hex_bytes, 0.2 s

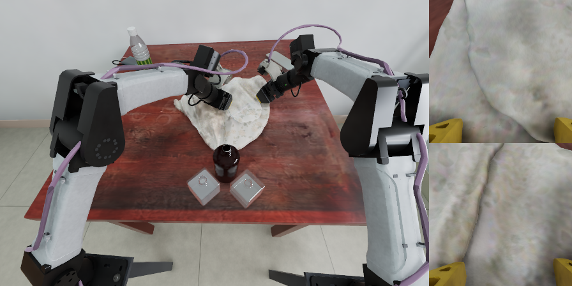R 171 440 538, -51 74 43, 63 -1 78, 56. L 1 439 502, 36 78 52, 82 0 -57, 56. Camera 502, -3 82 57, 100 4 0

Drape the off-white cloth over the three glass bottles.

7FB8057FE7F98067FD69E8057F07FE8008008006B2
